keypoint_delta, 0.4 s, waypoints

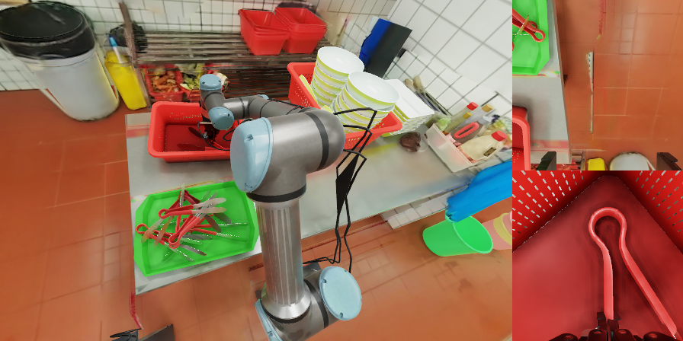R -80 750 630, 0 100 0, -49 0 -87, 4. L -437 341 159, -15 88 45, -94 1 -34, 87. Camera 776, 14 83 54, 99 -17 0

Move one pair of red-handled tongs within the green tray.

R500487500513499525485499476
